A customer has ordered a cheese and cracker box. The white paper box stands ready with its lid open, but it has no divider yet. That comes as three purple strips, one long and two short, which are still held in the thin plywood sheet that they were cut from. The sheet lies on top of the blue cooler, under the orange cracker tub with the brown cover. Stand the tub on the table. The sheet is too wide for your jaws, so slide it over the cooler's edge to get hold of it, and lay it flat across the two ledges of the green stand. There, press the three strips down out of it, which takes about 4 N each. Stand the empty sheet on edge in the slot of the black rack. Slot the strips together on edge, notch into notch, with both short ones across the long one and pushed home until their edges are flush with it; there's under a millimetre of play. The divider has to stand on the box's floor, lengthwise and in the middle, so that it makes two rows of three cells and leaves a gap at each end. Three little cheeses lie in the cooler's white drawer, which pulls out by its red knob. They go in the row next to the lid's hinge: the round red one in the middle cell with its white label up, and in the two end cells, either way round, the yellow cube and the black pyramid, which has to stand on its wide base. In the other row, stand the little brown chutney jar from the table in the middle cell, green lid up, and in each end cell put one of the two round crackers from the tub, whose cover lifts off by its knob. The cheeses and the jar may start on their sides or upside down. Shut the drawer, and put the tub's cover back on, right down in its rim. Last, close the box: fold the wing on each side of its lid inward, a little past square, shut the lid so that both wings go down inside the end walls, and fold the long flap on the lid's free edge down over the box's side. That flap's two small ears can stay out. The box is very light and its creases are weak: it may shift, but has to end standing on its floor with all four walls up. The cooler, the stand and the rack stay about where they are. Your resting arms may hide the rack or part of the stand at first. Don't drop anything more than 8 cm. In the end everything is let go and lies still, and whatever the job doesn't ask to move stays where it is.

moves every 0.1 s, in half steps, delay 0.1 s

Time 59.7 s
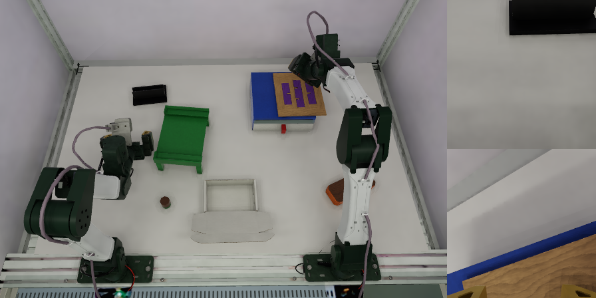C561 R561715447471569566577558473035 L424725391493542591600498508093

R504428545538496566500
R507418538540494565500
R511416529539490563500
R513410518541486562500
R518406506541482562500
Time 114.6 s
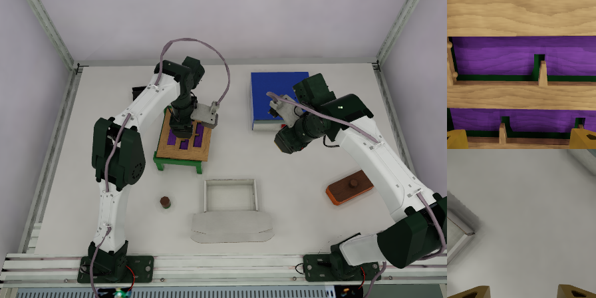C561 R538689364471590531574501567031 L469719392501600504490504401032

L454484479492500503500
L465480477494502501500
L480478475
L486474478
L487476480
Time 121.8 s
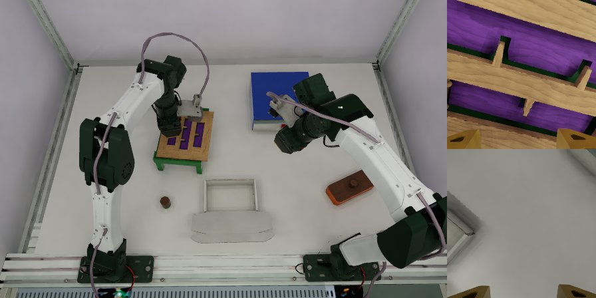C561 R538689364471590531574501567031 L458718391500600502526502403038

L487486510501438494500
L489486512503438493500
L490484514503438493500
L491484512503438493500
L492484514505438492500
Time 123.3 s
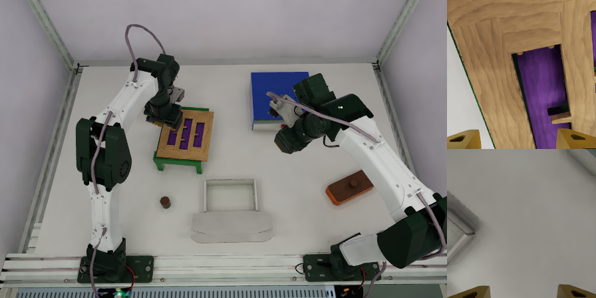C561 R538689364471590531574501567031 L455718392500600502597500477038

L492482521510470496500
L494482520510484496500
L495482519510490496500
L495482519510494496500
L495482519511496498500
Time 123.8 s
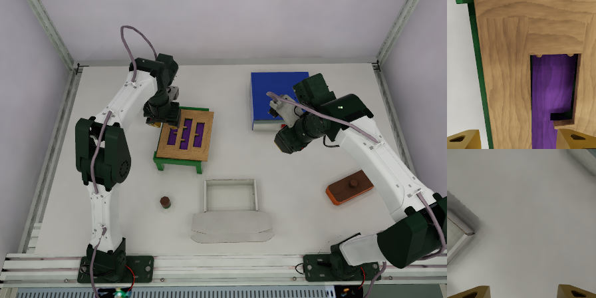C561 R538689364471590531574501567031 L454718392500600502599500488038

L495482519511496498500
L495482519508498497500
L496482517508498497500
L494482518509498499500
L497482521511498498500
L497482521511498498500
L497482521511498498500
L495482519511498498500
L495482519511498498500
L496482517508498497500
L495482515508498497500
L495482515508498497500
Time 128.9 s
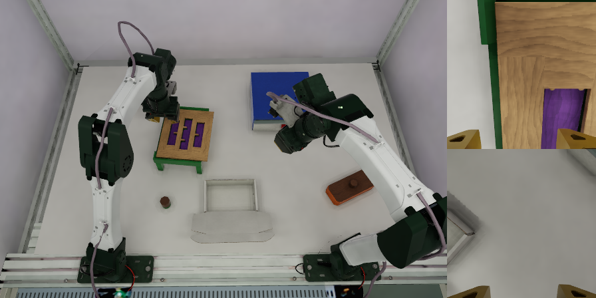C561 R538689364471590531574501567031 L453718397500600503600500491038

L499546484485502502500
L499546484485502502500
L498546482485502502500
L498546482483502503500
L498546482482502502500
L498544482485502502500
L500544486485502502500
L499544487485502502500
L499544484485502502500
L500544486485502502500
L499544487485502502500
L499544487485500502500
L499544487485502502500
L499544487485502502500
L499544487485500502500
L499544487485502502500
L499544487485502502500
L499544487485502502500
L499544487485502502500
L499544487485502502500
L499542487487500501500
L499534487488500500500
L501518490493500500500
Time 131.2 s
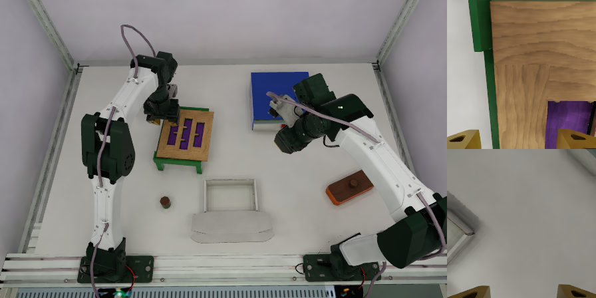C561 R538689364471590531574501567031 L453722396499600499600501491038

L502508496
L502508496
L502508496
L502508496
L502506496
L504508495
L502508496
L502506496
L502506496
L502508496
L502508496
L502506496
L504506495
L502506496
L502506496
L502506496
L502508496
L502506496
L502506496
L502506496
L502506496
L502506496
L502506496
L502506496
L502506496
L502506496
L502506496
L502506496
L502504496
hold
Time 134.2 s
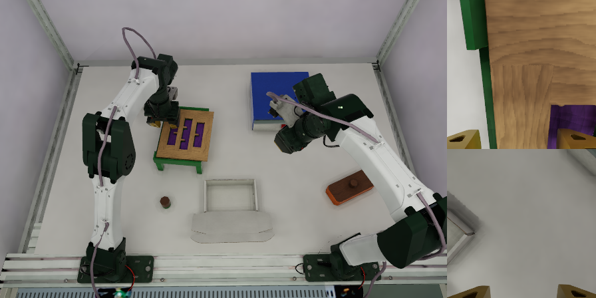C561 R538689364471590531574501567031 L453723396499600497600500491038

hold
hold
L501500497500500500462
L499500498500500500462
L499500498498500501477
L497500499499500503477
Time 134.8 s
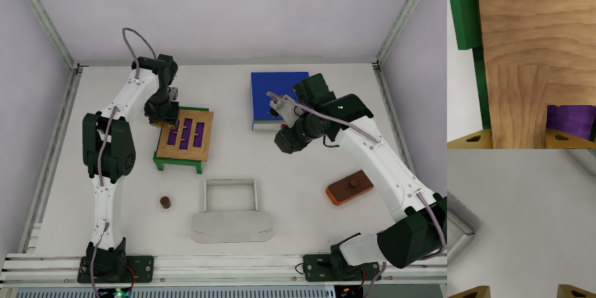C561 R538689364471590531574501567031 L453723396500600497600500491024

L497500499499500503477
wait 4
L497478499
L499456498503500501490
L498412501517498501490
L497370499533496501490
L486350511548496501490
L484360512545496500490
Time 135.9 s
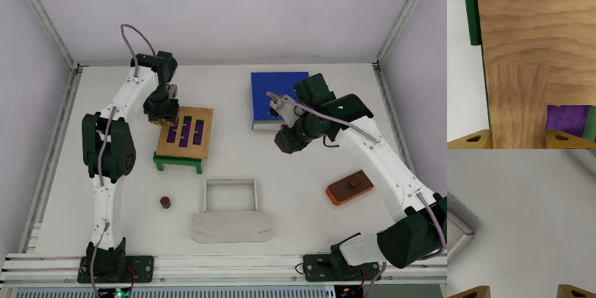C561 R538689364471590531574501567031 L453716397500600503600501492024

L478364521552494501490
L469392538555494501490
L458402554560492503490
L447396570569492502490
L442386581575492500490
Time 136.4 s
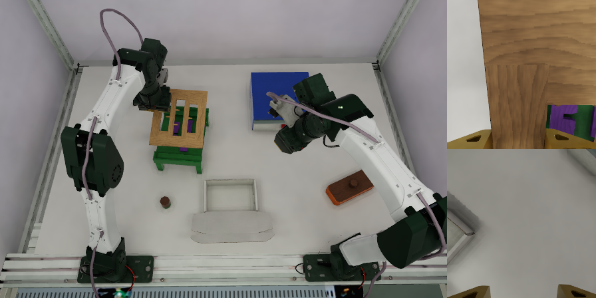C561 R538689364471590531574501567031 L448703400498597525600503496024

L444382584579494503490
L448378587582496503490
L449380588584496502490
L450380590586496503490
L448380591586494503490
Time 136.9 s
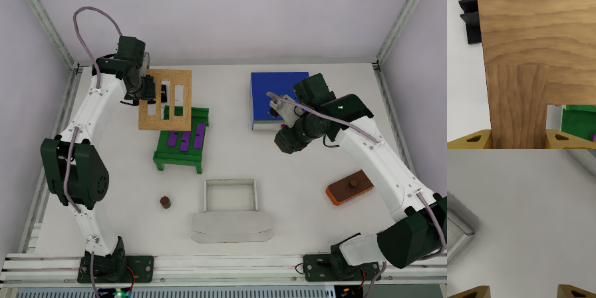C561 R538689364471590531574501567031 L437696411496584554600504501024

L448376591589494504490
L450374590592494504490
L449372588595494505490
L465370569580496504490
L464362567582496503490
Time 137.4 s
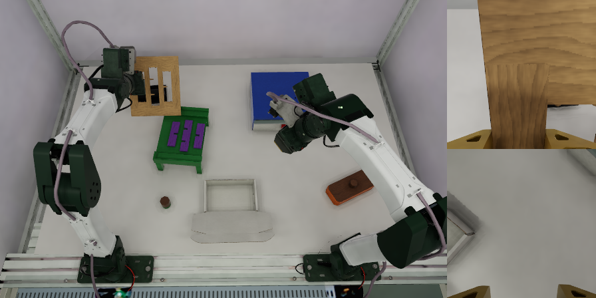C561 R538689364471590531574501567031 L428696423493565576600504506024

L477362550570498503490
L467374553575496503490
L460380558579496503490
L453384564586494503490
L452406567588494505490
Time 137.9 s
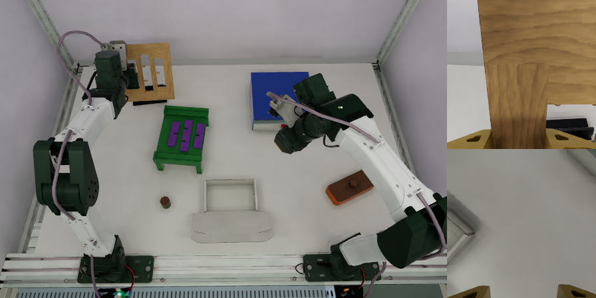C561 R538689364471590531574501567031 L421690432489541590599503511024

L457432567586496506490
L475432546569500504490
L488434526559502504490
L500422512552504503490
L504426507547504504490
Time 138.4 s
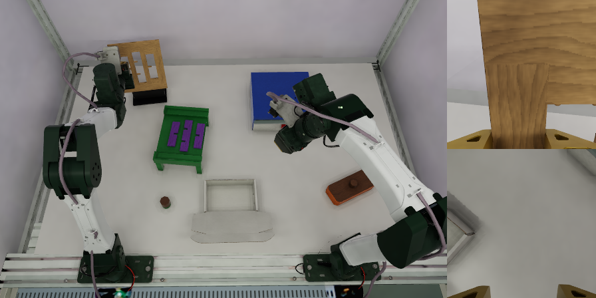C561 R538689364471590531574501567031 L415696440485521597599501515024

L504438507538504505490
L505450504533504503490
L504450502530504503490
L503450501530504503490
L503450501528504504490
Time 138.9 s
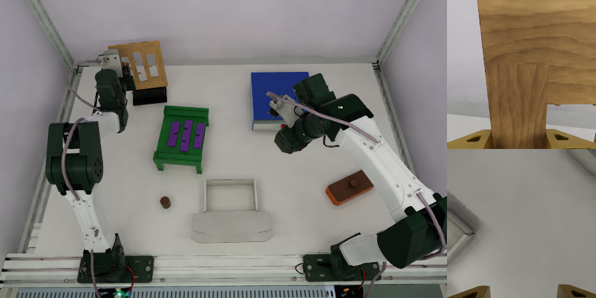C561 R538689364471590531574501567031 L415700440485516598599500515024

L503450501527504502490
L503450501525502503490
L503450501525502503490
L503448501525502503490
L503446501525502503490
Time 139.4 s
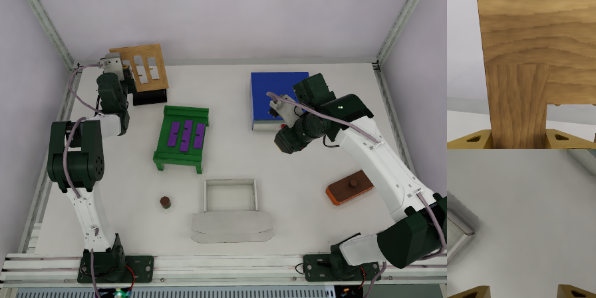C561 R538689364471590531574501567031 L415703441485516598599500515024

L503440501525502503490
L503438501525502503490
L503438501525502503490
L502438499525502503490
L503440501525502503490
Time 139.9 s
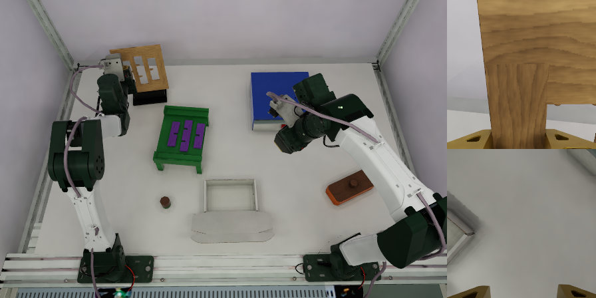C561 R538689364471590531574501567031 L415703441485515598599500515024

L503440501525502503490
L503440501525502503490
L502438499525502503490
L502438499524502504490
L502438499523502502490
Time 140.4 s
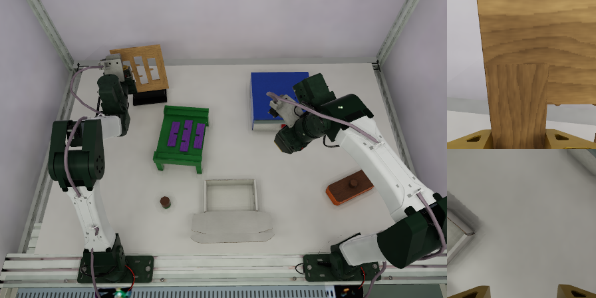C561 R538689364471590531574501567031 L415703441485515598599500515024

L502438499523502502490
L502438499523502502490
L502438499523502502490
L503438501523502502490
L502440499523502502490
L502444499521502503490
L503448498520502502490
L502450499518502503490
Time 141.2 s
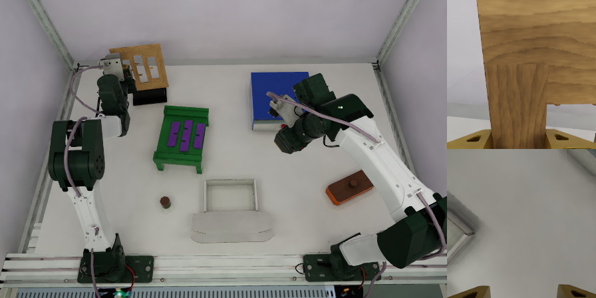C561 R538689364471590531574501567031 L415701441485512598599501515024

L502452499517502501490
L502452499517502501490
L502452499517502501490
L502452499517502501490
L502452499517502501490
L502452499517502501490
L502456499514502500490
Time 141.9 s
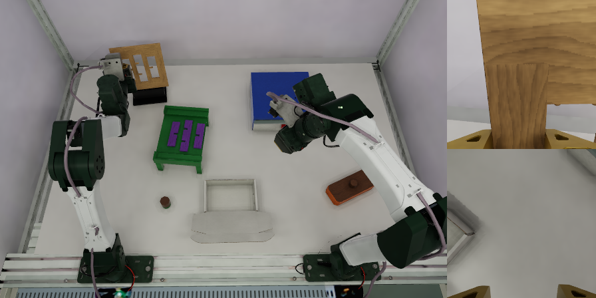C561 R538689364471590531574501567031 L415700441486510599599500514024

L501464497512502500490
L501472497508500502490
L499476498506500501490
L499478498
L499478498
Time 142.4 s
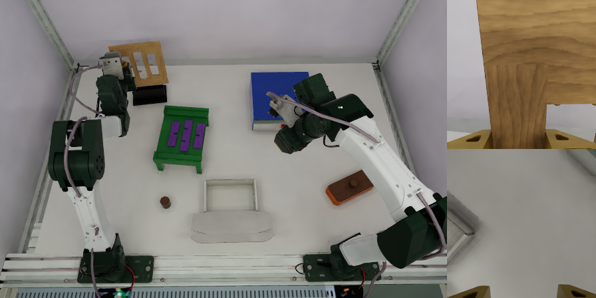C561 R538689364471590531574501567031 L415698441487507599599500513024

L499478498
L499478498
L499478498
L499478498
L499478498
L499480498
L499482498
L499486498
L500492500
L500494500
L500494500
L500494500
L500494500
L500494500
L500494500
hold
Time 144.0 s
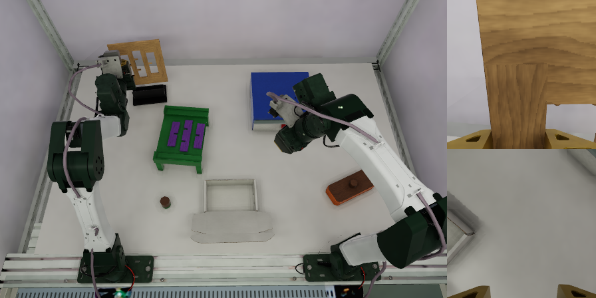C561 R538689364471590531574501567031 L415696441487505599599500513024

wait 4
L500508500
L500516500
L500522500502500499490
L500530500
L500532500
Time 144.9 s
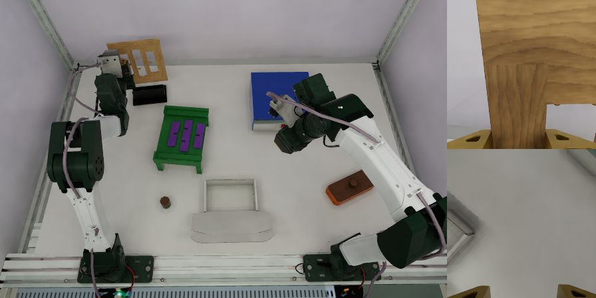C561 R538689364471590531574501567031 L415694441487503599599500513024

L500544500
L500554500496500500490
L501560502
L499568503493500500490
L500576504493500500490
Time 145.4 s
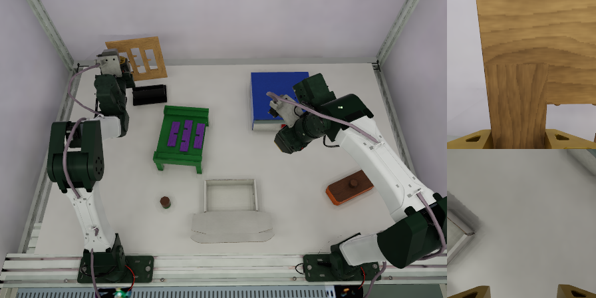C561 R538689364471590531574501567031 L415692441487499599599500513024

L499580503490500499490
L499576503490500499490
L499568503490500499490
L501562502490500499490
L499562503490500499490
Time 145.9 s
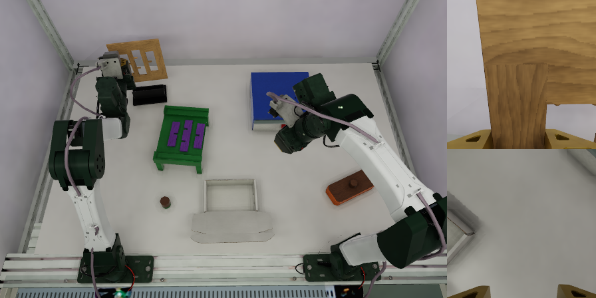C561 R538689364471590531574501567031 L415694441487498599599500513024

L499564503490500499490
L499564503490500499490
L501564502488500500490
L499566503488500500490
L499566503488500500490
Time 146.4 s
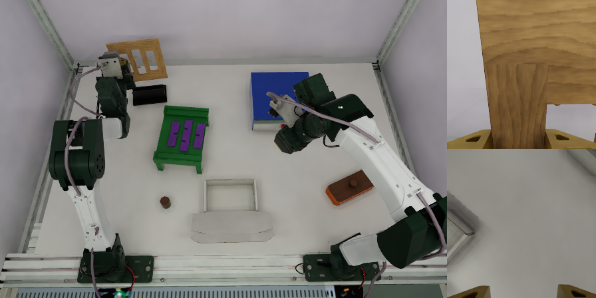C561 R538689364471590531574501567031 L415694441487497599599500513024

L501566502488500500490
L501566502487500498490
L499566503487500498490
L499566503487500498490
L499566503487500498490
L499566503487500498490
L499566503487500498490
L500560500490500499490
L500540500493500500490
L500512500
L500492500
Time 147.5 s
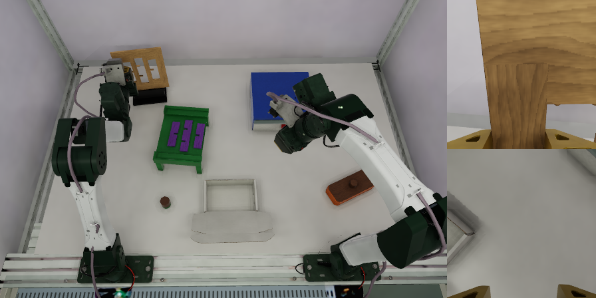C561 R538689364471590531574501567031 L415703441487504599599500513024

L500490500
L500490500
L500490500
L500490500
L500492500
L500494500
L500494500
hold
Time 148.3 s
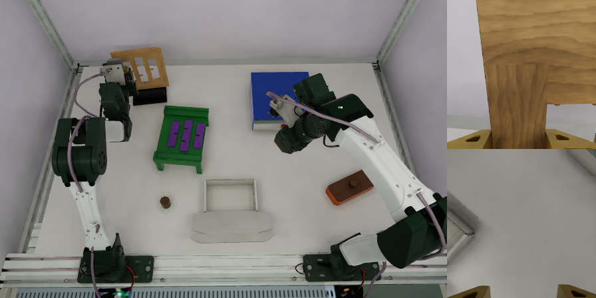C561 R538689364471590531574501567031 L415703441487503599599500513024

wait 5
L500502500
L500506500
L501510502
L501518502
L499524503
L501530502
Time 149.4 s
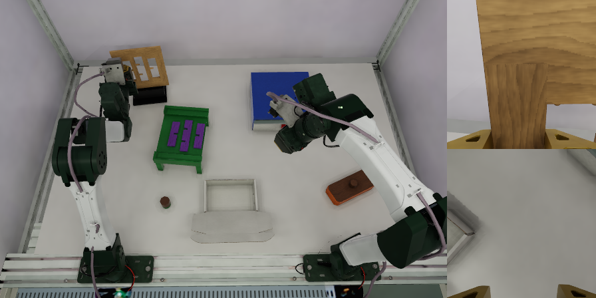C561 R538689364471590531574501567031 L415702441487501599599500513024

L500536500
L500540500
L500536500
L500538500
L499540498
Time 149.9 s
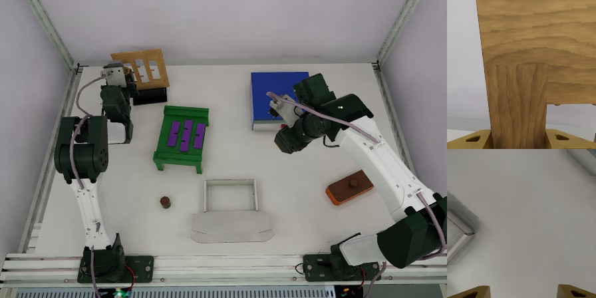C561 R538689364471590531574501567031 L415705441487499599599500513024

L499546498493500500490
L499552498493500500490
L499554498490500499490
L499556498490500499490
L499540498493500500490
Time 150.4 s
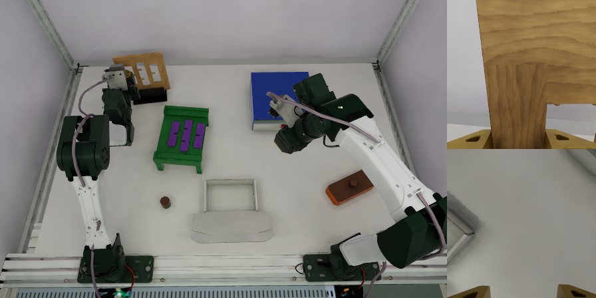C561 R538689364471590531574501567031 L415709441487500599599500513024

L499530498
L500526500
L500524500
L502524499
L501524497
L499524498
L500524500
L502522499
L500524500
L500524500
L499524498
L500524500
L500522500
L502524499
L502524499
L500522500
L500522500
L502524499
L500522500
L500524500
L502522499
L502522499
L500524500
L499524498
L502522499
L500528500
L500536500
L500534500
L502530499
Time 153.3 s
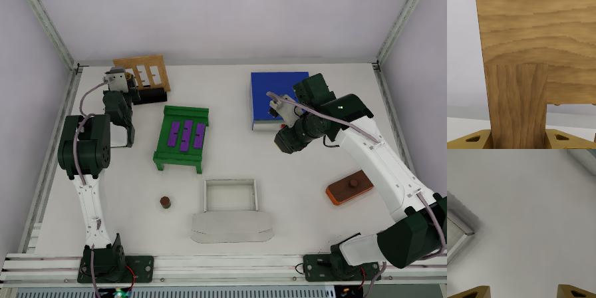C561 R538689364471590531574501567031 L415712441487501599599500513024

L501522497
L502522499
L502522499
L502522499
L502522499
L502522499
L502522499
L502522499
